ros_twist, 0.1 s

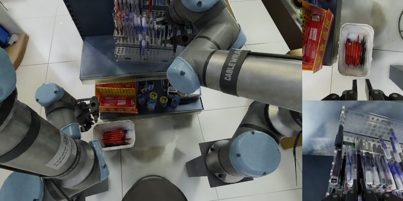R 501 -166 782, 62 2 -79, -3 100 0, 8. L 261 221 488, 2 -9 -100, -100 -6 -2, 16. Camera -21 -15 1250, 41 -6 -91, -15 -99 0

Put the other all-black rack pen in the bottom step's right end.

right_twist: {linear: {x: 0.000, y: 0.000, z: 0.000}, angular: {x: 0.00, y: 0.00, z: 0.00}}
right_gripper: {position: 0.000}
left_twist: {linear: {x: 0.000, y: 0.000, z: 0.000}, angular: {x: 0.00, y: 0.00, z: 0.00}}
left_gripper: {position: 0.016}
